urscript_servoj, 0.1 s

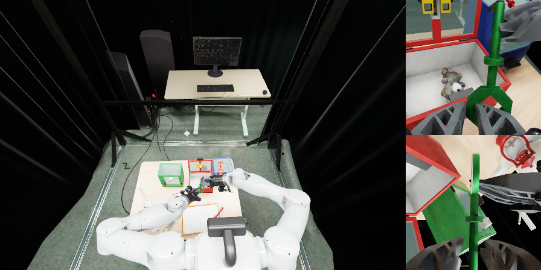R joints -30 -46 3 -96 -90 -23 -16, 419 69 218, 14 87 -47, -74 41 53, 22. L joints 37 -19 8 -123 -80 1 24, 385 107 156, 64 -48 -60, -46 -87 20, 9. Camera -57 72 1274, 64 -1 -77, -3 -100 -1
servoj([-0.5299, -0.8104, 0.0600, -1.6744, -1.5753, -0.3972, -0.2858]) # right
rq_move(185) # right
servoj([0.6434, -0.3323, 0.1357, -2.1516, -1.4043, 0.0113, 0.4261]) # left
rq_move(227) # left

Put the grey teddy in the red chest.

servoj([-0.5348, -0.8244, 0.0579, -1.6662, -1.5763, -0.3913, -0.2775]) # right
rq_move(255) # left
